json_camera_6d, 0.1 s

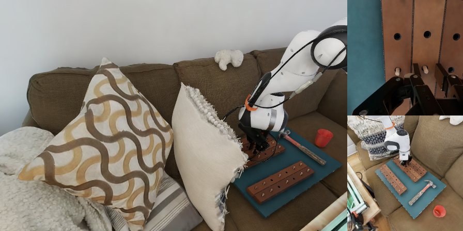R 409 176 1117, -5 79 61, -47 -56 68, 28. Camera 880, 5 -80 -60
{"arm": {"position": [0.409, 0.176, 1.117], "rotation": [-0.881, 0.252, -0.401, -0.471, -0.558, 0.683], "gripper": 0.028}}

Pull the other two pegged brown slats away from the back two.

{"arm": {"position": [0.409, 0.176, 1.117], "rotation": [-0.880, 0.252, -0.403, -0.473, -0.557, 0.683], "gripper": 0.000}}
